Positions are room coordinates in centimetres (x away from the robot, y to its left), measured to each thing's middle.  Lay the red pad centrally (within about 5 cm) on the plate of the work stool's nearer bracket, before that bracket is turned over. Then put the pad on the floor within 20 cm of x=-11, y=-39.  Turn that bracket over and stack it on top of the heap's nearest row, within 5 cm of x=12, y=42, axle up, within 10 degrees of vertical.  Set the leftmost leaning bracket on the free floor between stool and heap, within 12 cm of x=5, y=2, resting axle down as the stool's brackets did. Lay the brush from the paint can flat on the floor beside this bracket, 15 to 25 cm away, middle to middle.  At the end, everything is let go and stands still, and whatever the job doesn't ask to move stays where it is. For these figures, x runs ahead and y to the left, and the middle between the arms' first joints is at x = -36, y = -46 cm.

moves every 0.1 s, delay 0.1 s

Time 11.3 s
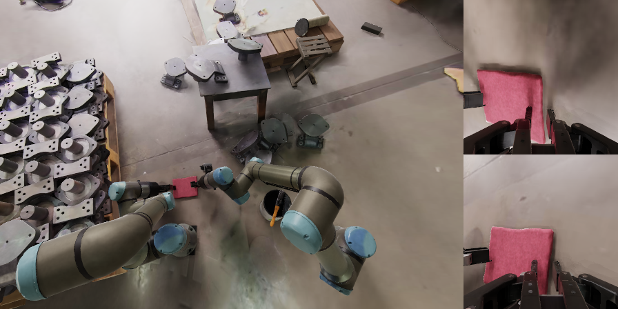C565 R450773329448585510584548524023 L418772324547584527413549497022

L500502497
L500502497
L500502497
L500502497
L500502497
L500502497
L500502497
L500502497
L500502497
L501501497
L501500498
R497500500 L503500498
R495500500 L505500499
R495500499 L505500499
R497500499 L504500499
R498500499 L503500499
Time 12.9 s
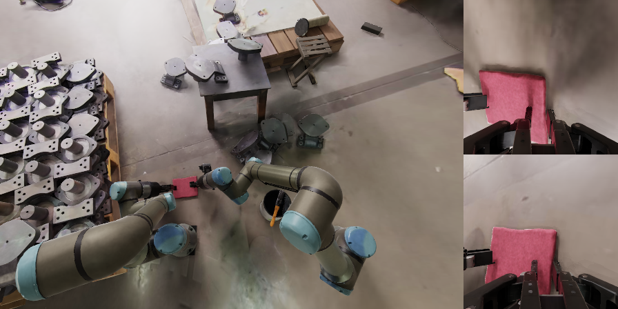C565 R448773328448585510584548524023 L419772324546585526413549496022

L503500499
R498499499 L503499499
R498498499 L503498499
R498493499 L503493499
R498489499 L502489499
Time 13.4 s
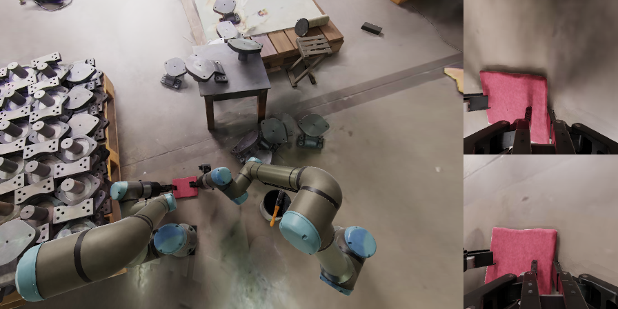C565 R448773329449585510584548524023 L420772324546585526413549496023

R497483499 L502485500
R497480499 L502484500
R497479499 L502483500
R497479499 L502482500
R497485499 L502488501
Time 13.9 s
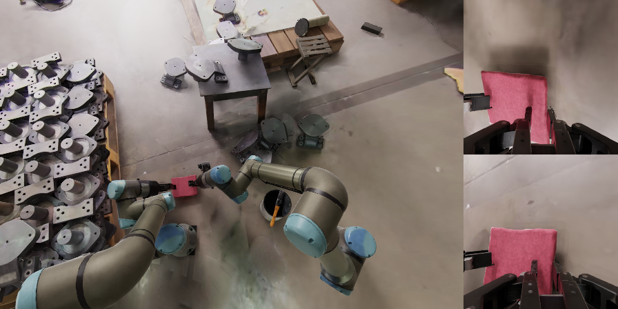C565 R448767329449585510585548524023 L420765324546585526413549496023

R497490499 L502494500
R498495499 L502499500
R498495499 L502499500
R498495499 L502499500
R498496499 L502499500
R498496499 L502499500
R498496499 L502499500
R498496499 L502499500
R498496499 L502499500
R498496499 L502499500
R498496499 L502499500
R498496499 L502499500
R498496499 L502499500
R498491499500499502500 L502494500
R498486499 L502489500
R498481499499499503500 L502484500500501500500
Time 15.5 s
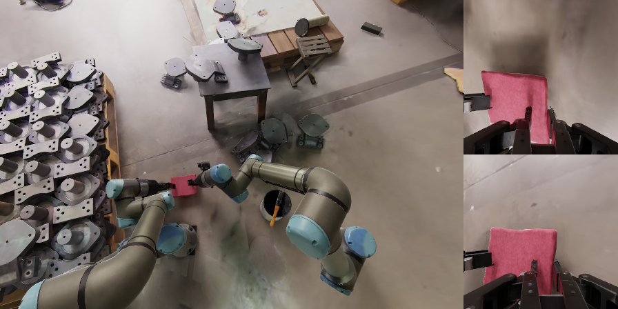C565 R448764329448585510584548524023 L420762324546585526413549496023

R498480498 L502483500
R498479499 L502482501500501501500
R498480498500500502500 L502482500
R497480499 L502483500
R497480499500500503500 L502483500500500501500
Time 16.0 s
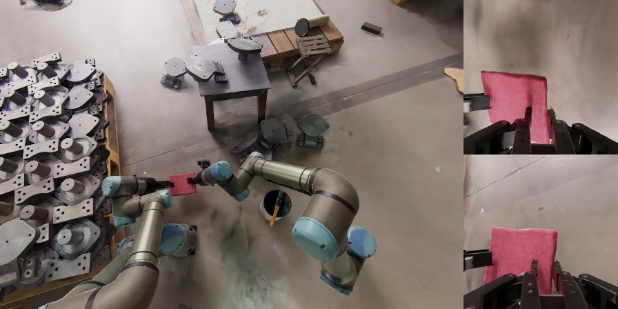C565 R448757329447584509583550523023 L420755324545586525412547496023

R498480499500500503500 L502483500
R498479499500500503500 L502482500
R498480498499499503500 L502483500
R498480498 L502483500500501500500
R498483499 L502486500
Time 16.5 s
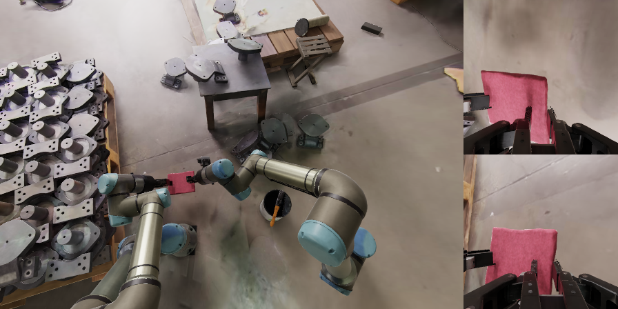C565 R448750329445583508582553523023 L420748324544586525411546496023

R498482499500500502500 L502486500
R498482499 L502485500500501501500
R498479499500500503500 L502482500
R498480499500500503500 L502482500
R498480499500500503500 L502483500
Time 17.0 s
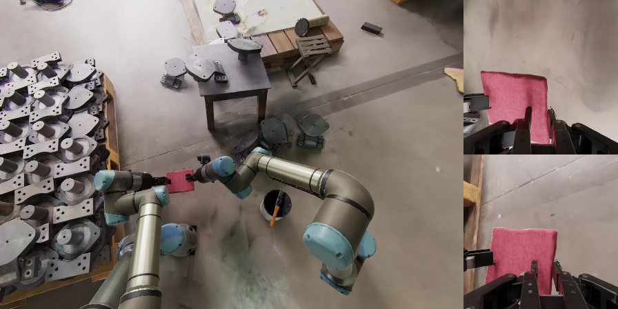C565 R448743329443582509581554522023 L420741324543587525411545497023

R498483498 L502486500
R498483499500499502500 L503486500500500501500
R498482500499499503500 L503485501
R499480500499499503500 L503483501
R498479500 L502483501
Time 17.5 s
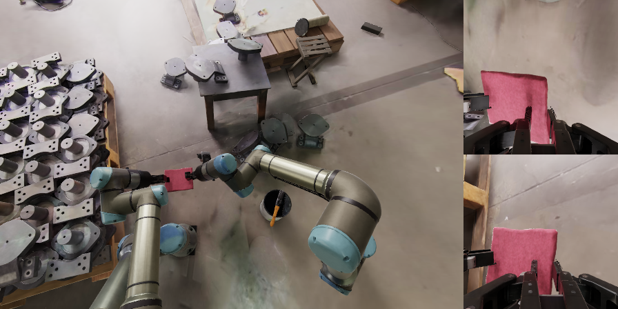C565 R448737329441580508580556522023 L420734325541588524410543496023

R498479500500500502500 L502482501500501500500
R498484500 L502487501
R499485502500500503500 L503488504
R500485505 L504488507500501501500
R500482508500499503500 L505485509
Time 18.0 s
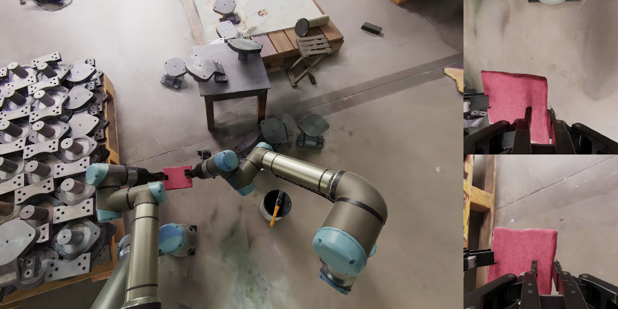C565 R448732330440579508579558521023 L420728326541588524410543497023

R500482508 L505487509
R500482507500499503500 L504487508
R500487504 L504492505
R500488505 L504492506500500500500
R500488507500500502500 L504492509499501501500
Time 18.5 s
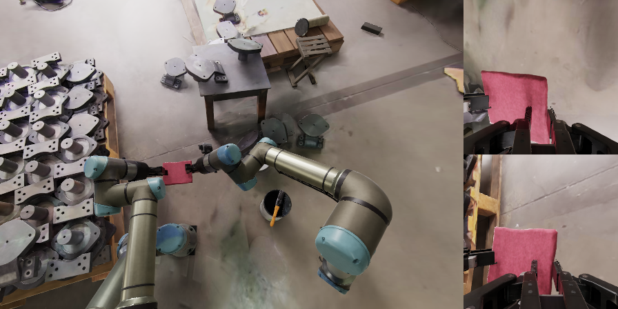C565 R449727334438578507577559522023 L421723329540588524409542497023

R501485510499500503500 L505489512
R501485510499500503500 L505490512
R501485510 L505490511
R500487508 L504492509
R501487508500499502500 L505492509500500501500
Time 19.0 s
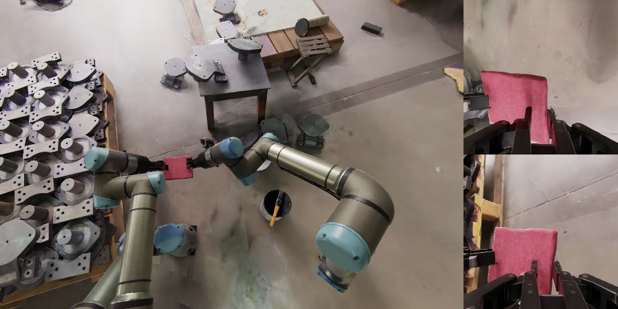C565 R450723339437577507576561520023 L422718335539589523409541497023

R501487509500499503500 L505491510
R501485511500499503500 L505489512
R501485510 L505489512
R501485510500500503500 L505489511499501500500
R501487507 L505492509
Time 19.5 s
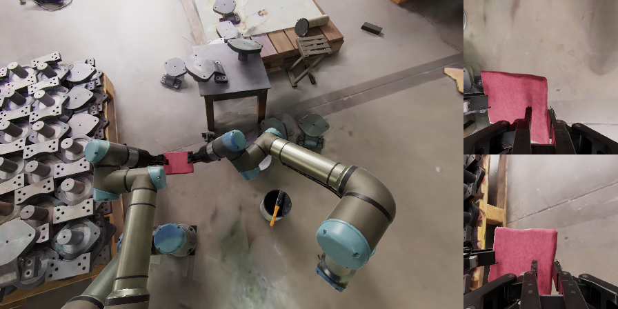C565 R451719344435576506575563520023 L423714340538590524408539497023

R500487508 L504492509
R501486508 L505492510500501501500
R501484511500499502500 L505489512
R501485510500499503500 L506489511
R501485510500499503500 L505489511
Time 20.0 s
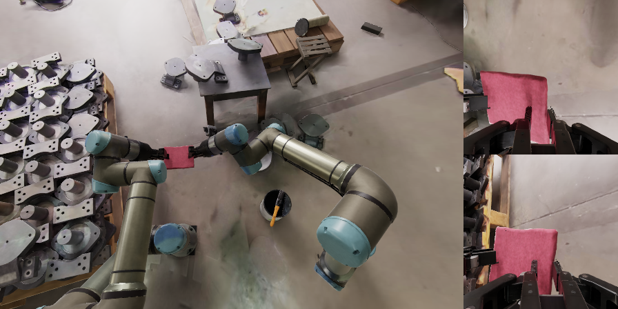C565 R452714349433574506574565520023 L424710345536590523407538498023

R501488507 L505492509
R501487508500500502500 L505492509499500501500
R501487508500500503500 L505491510
R501485510500499503500 L505489512
R501485510 L505490512
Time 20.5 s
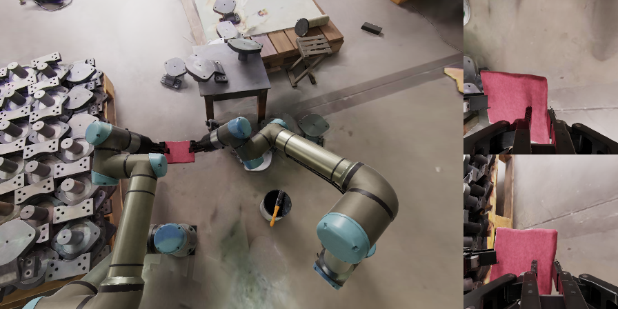C565 R453711353431572506572567519023 L425705350535591523407537497023

R501485510500499502500 L505490511499501500500
R500488507 L505492509
R500488507499500503500 L505492509
R501487508 L505491510500501501500
R501486510 L506489511
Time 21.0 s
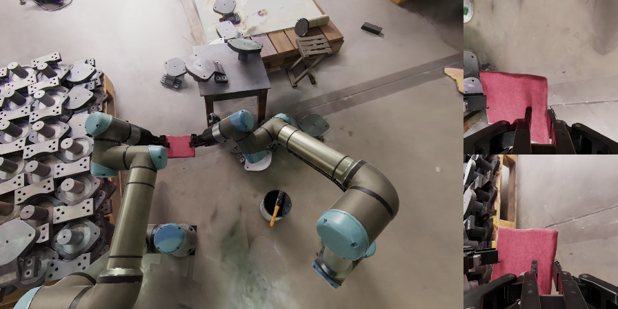C565 R454706358430571506570569519023 L426701355534591522407536497023

R501487510500499502500 L506489511
R501487510 L506490511
R500490508 L505492509
R500489508500500502500 L505492509499501501500
R500489508 L505491510
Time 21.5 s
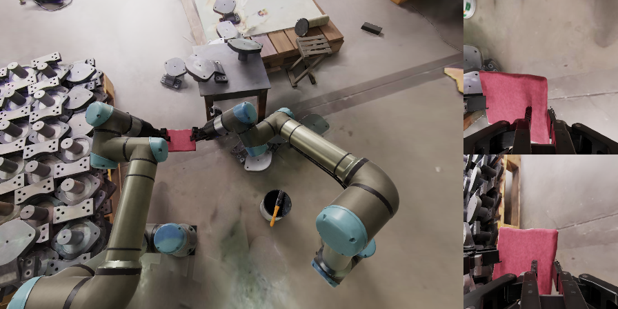C565 R455702363429570505569570519023 L427697359533592522406535498023

R501487510500500503500 L506490512
R501487510 L506490511
R501487510499499503500 L506490511
R501489508 L505492509
R500489508 L505492509500501501500
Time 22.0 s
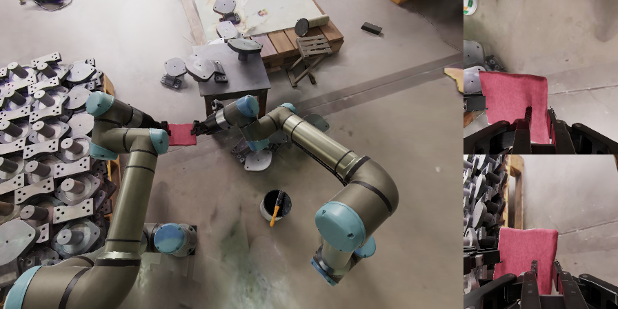C565 R456697368427568505567572518023 L428692365532592522406534498023

R501489508500499502500 L506491509
R501488510 L506489511
R501488509 L506490511
R501487510500500502500 L506490512499500500500
R501490507 L506492509
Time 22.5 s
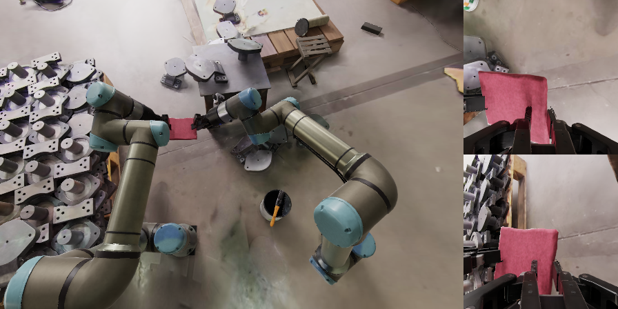C565 R457693373426567505566573518023 L429687370531593522405532498023

R500490508500500503500 L506492509499501501500
R500489508 L505491509
R501487511499499502500 L506489512
R501487510499499502500 L506490511
R501488510 L507490511500501501500
